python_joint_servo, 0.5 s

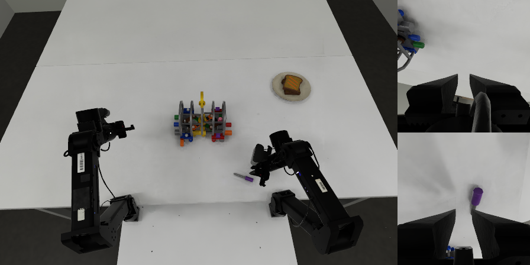R joints 9 55 43 -70 -28 -52, 132 -196 40, 5 50 -86, -91 38 17, 24. L joints 12 60 65 -57 15 0, 271 305 174, 64 -14 -75, -1 98 -20, 19. Camera -170 9 908, 49 0 -87, -3 -100 -2
right.servo_j([0.155, 0.955, 0.745, -1.220, -0.484, -0.909])
right.gripper.move(0.024)
left.servo_j([0.205, 1.051, 1.141, -0.998, 0.253, -0.002])
left.gripper.move(0.019)

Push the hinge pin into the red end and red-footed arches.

right.servo_j([0.145, 0.936, 0.755, -1.325, -0.484, -0.887])
left.gripper.move(0.020)
